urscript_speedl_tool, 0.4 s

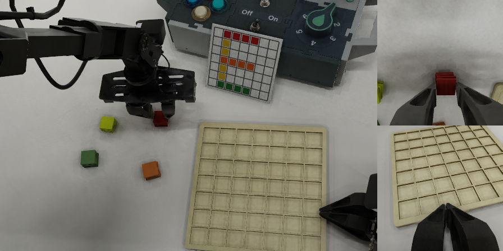R 110 711 183, -79 55 29, 35 1 94, 0. L -154 701 367, 0 100 0, 100 0 -8, 22. Camera 729, -13 89 43, 99 14 0

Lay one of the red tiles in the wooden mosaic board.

speedl(in_tool([0.000, 0.000, 0.000, 0.00, 0.00, 0.00]), a=5) # right
rq_move(255) # right
speedl(in_tool([0.001, 0.000, -0.060, 0.00, 0.01, 0.00]), a=5) # left
rq_move(201) # left
